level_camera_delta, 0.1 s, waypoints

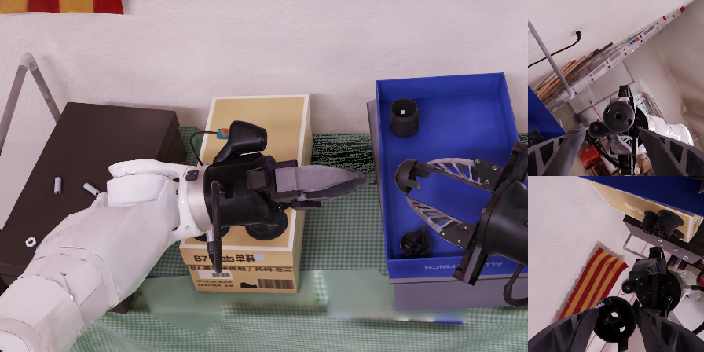R 64 684 524, -78 10 62, -51 49 -71, 35. L -1 695 538, 98 -17 -8, -19 -86 -47, 52. Camera 957, -11 78 62, 99 14 0

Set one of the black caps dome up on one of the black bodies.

R500500500500500499489 L502500499497500496501
